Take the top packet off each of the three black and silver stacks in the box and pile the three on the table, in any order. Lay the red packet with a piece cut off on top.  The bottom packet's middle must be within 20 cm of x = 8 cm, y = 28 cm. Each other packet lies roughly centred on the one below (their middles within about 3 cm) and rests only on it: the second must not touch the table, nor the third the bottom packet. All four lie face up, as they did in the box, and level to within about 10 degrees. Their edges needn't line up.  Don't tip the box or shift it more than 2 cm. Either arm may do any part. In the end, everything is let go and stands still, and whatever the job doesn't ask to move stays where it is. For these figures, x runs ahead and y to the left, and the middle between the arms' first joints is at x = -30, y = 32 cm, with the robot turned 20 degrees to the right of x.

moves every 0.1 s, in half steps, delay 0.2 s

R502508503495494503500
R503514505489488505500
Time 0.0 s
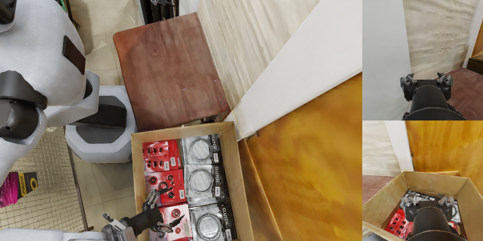C578 R499706229573557536542504409090e356660205 L497706419593529478477499403090e341710430

R507526507482476510489
R508536509476468514489e566460472
R514542510471462518483e585458468
R512548511466460518489
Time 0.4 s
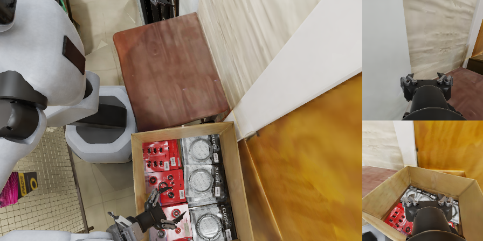C578 R500711231563566540556497417081e364657202 L497706419593529478477499403090e341710430

R515550511466458518485
R516552513468458520490
R518558512469458519485
R516564513469458519489
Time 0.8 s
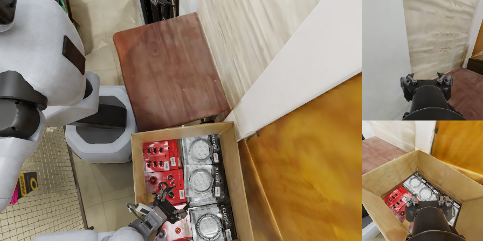C578 R502722233540584537579489440064e383652197 L497706419593529478477499403090e341710430

R513578513468460520485
R514586517468458520490
R510602518466458521486
R510612515466460521490
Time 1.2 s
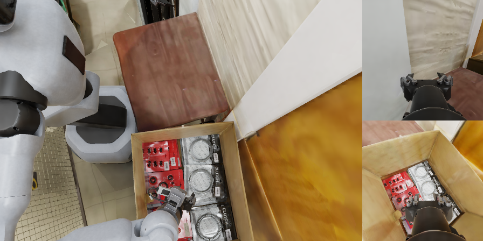C578 R505736236519595525595489470047e405652197 L497706419593529478477499403090e341710430

R507614514470464520488
R507610510475468517492e606496539
R503584505482476512493e579488533
R502556496487484509500
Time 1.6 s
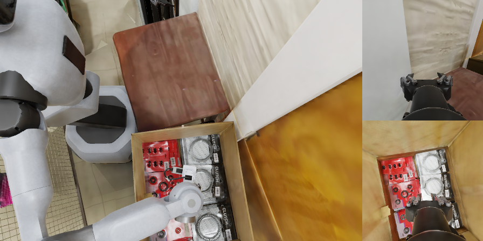C578 R508758240502600507600498498033e425654202 L497706419593529478477499403090e341710430

R504526495492494503500
R501510497
hold
hold
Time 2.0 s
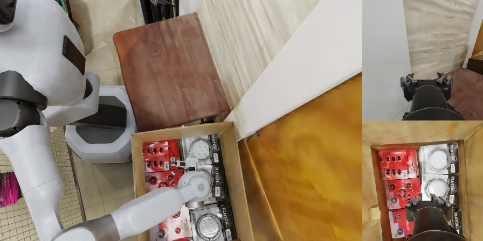C578 R509765240498600501600502504030e434653206 L497706419593529478477499403090e341710430

hold
R504520502
R509538506
R505554507
R505560504
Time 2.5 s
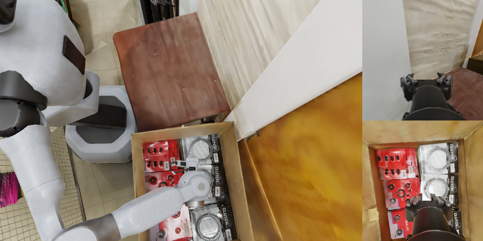C578 R510768240499600501600501505030e436654207 L497706419593529478477499403090e341710430

R500548500e526498516
R499530498e521488512
R503510493498500501470
R503502498500500500470
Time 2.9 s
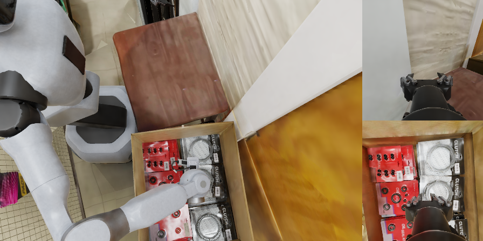C578 R510777241498600501600502504030e440656210 L497706419593529478477499403090e341710430

R503500501500500500480
R501498502500500500487
R501498502500500500487
R501498502502500499487
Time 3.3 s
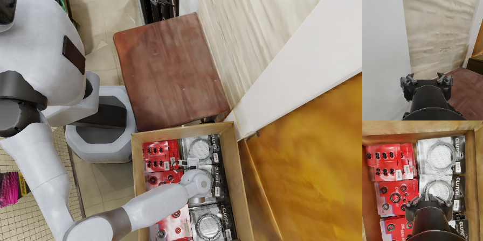C578 R510778241498600501600502505013e441655211 L497706419593529478477499403090e341710430

R508498502502492499490
R514496503500486500490
R517494500500484500490
R516492499500486500490
R509480496499492498490e505478504
R504466499499494498490e499470498
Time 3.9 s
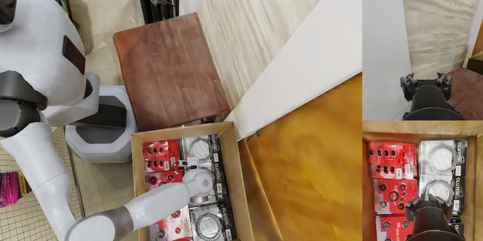C578 R512777241497600501599503515013e442654211 L497706419593529478477499403090e341710430

R490452500
R476448497500496500490
R483468497
R498488504
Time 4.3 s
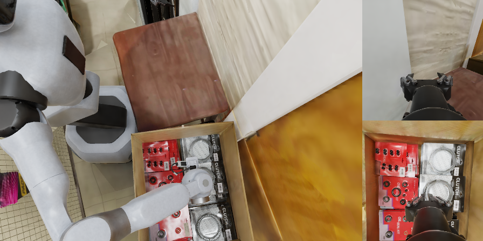C578 R510770240497600500598503518013e441650210 L497706419593529478477499403090e341710430

hold
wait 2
R498478504
R496458508
R494420512502496499490
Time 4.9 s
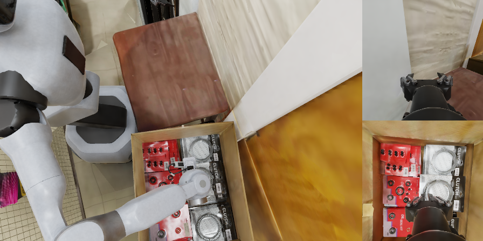C578 R509767241497600500598503519013e438648208 L497706419593529478477499403090e341710430

R491394516
R493372522503494498490
R490366524502494499490
R491362526501494497490e472446495
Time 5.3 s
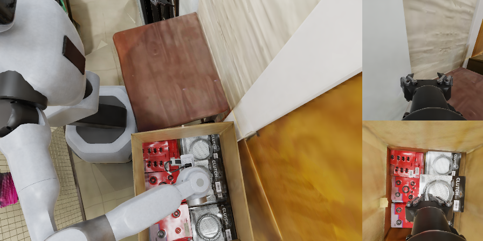C578 R506748243496600501598504521013e433642206 L497706419593529478477499403090e341710430

R492362527501492497490e476442500
R483372543502490499490
R480382562502486499490
R474410596503480501490e512428528
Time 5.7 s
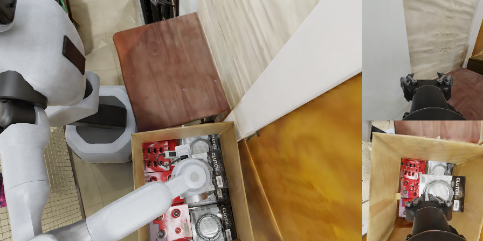C578 R503722249496600501597503526013e429632206 L497706419593529478477499403090e341710430

R472436611500478500490
R467472622499476503490
R468488631501474502490
R469498635503474501490e554436568
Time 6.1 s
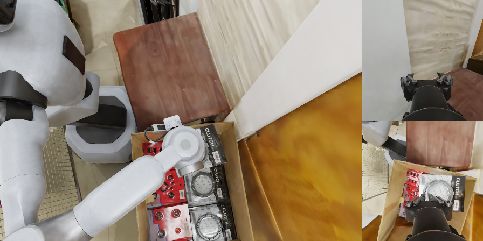C578 R498708270495600501592504539013e433620213 L497706419593529478477499403090e341710430

R466502635502474503490e553428580
R470500625499474503490
R469500628501476502490
R470510632504476502490e557464594
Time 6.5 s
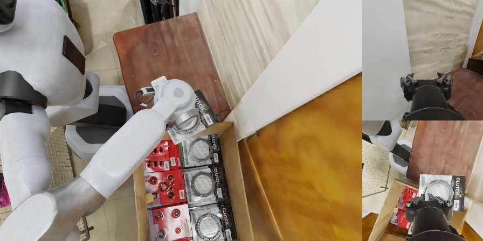C578 R492708298494600502583504555013e444610227 L497706419593529478477499403090e341710430

R468522631502474503490e557466604
R478562595498480501490
R485598573501486502490
R488622532501494504490
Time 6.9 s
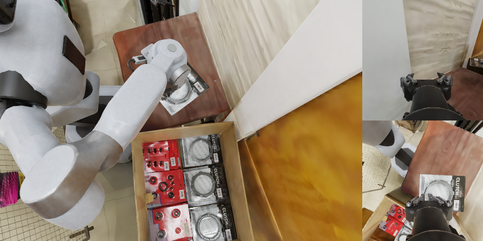C578 R486716324493600502572504569013e457608245 L497706419593529478477499403090e341710430

R494624509
R498598497
R496574498
R501544502
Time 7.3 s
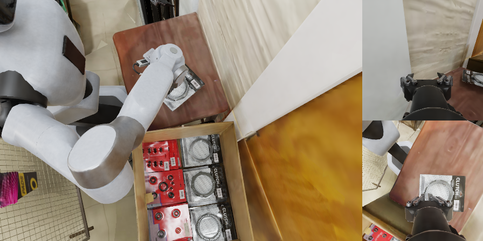C578 R485736327491600502571505570013e465615251 L497706419593529478477499403090e341710430

R500528500
R503510501502500499517e501496509
R502504499502500499517e497490507
R500498500500500500515
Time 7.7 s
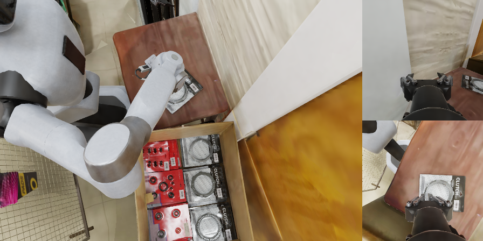C578 R485742327492600502571504570014e468618253 L497706419593529478477499403090e341710430

R497500499498500501505
hold
hold
hold
